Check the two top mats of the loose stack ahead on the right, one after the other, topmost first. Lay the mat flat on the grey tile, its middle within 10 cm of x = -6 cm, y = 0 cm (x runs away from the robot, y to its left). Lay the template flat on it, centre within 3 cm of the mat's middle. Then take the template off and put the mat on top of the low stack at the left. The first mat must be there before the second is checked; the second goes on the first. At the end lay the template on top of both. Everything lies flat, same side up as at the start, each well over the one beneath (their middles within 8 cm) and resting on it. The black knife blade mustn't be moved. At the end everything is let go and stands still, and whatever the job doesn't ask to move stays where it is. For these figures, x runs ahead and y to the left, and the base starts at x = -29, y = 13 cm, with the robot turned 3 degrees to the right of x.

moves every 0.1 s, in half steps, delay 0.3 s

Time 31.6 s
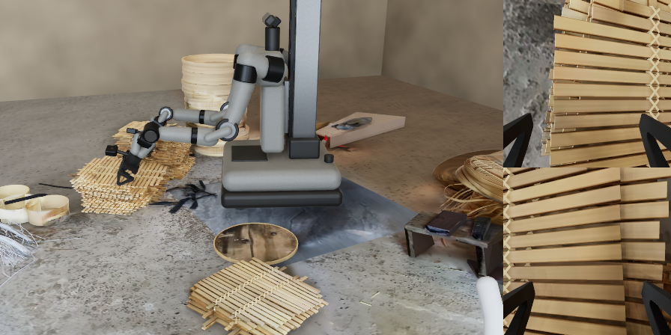C521 R367701794444578473498531595089e473647810 L368696726442578524498469595090e476643723

R498500472 L496498528
R500498464 L496498526
R500496460 L498500532
R499496454 L497498542
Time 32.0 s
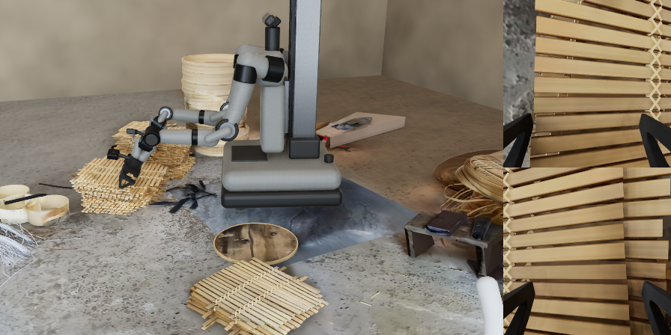C521 R367701792445579474499530595089e473647808 L369700730443578525499468595090e476643724

R497492446e500496464 L497496552
R499492444492496502500e502496466 L497496554506504500500
R499488444488494503500 L497494554508506500500
R499484448486494503500 L497490554510508501500
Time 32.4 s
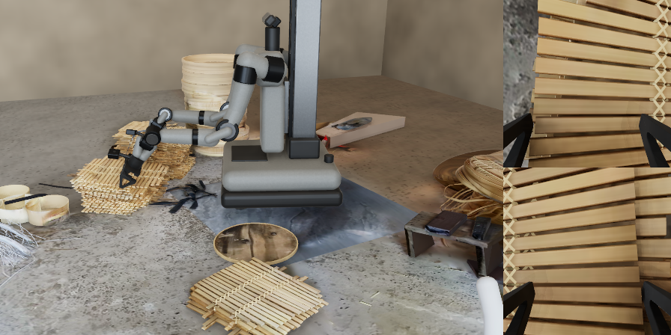C521 R367701791444581479501526597090e473647806 L369700731443580520496473596090e476644727

R497480448486492501500 L495484554510508501500
R497456448488492501500 L495460554510508503500
R495432448488492503500 L495438554512508503500
R489422447488494505500 L493436554512506503500
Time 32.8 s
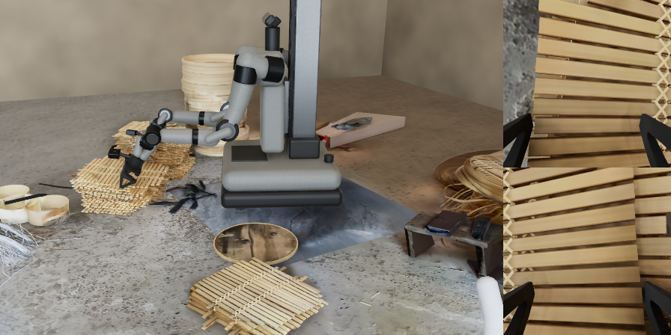C521 R368702791444581481503524597090e474646803 L369700730443580518495475597090e476644727

R489432447486494505500e494490472 L495448552512506501500
R489450445486492505500 L495466552512506501500
R487466447484492507500 L495482554514508501500
R491478449486492505500 L499492554514508501500
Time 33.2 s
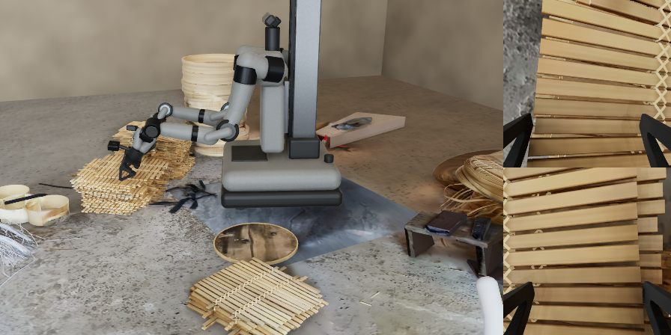C521 R369695791446582482504523597090e474646802 L369692731443580517495476597090e476644728

R491480447486492505500 L499492554514508501500
R491478449486492505500 L499492554514508501500
R491476449486492505500 L499492554514508501500
R489476449486492505500 L497492554514508501500
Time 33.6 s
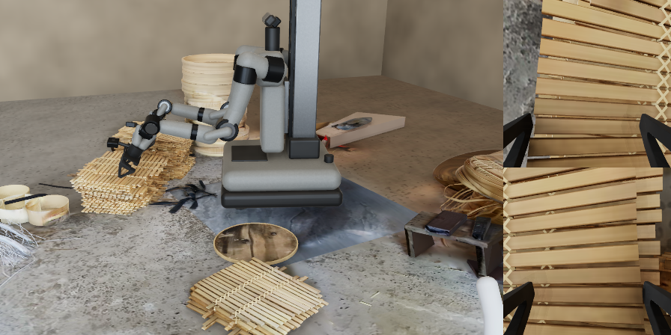C521 R368692791445582482504524597090e474646800 L368689730442580517495476597090e476644728

R489476449486492505500 L497490554514508501500
R489476449486492505500 L497490554514508501500 B497501498
R491478449486492505500 L497490554514508501500 B492503497
R491478449486492505500 L497490554514508501500 B488505497
R489476447486490505500 L497492554514508501500 B484506496
R489476449486492505500 L497492554514508501500 B482506496
R491476449486492505500 L497490554514508501500 B482506496
R491478449486492505500 L497490554514508501500 B481506496
